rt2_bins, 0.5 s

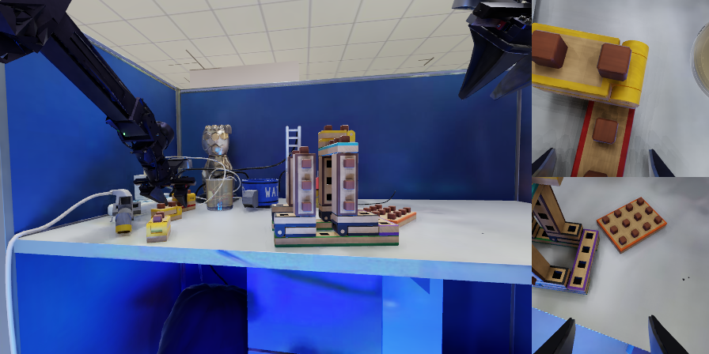R 249 -289 213, 75 13 -64, 18 -98 1, 45. L 614 234 27, 59 -13 -80, -21 -98 0, 56. Camera -54 -23 124, 100 1 -4, 1 -100 -1

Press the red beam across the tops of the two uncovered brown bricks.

0 128 129 128 128 128 128 124 134 127 120 128 128 128 91
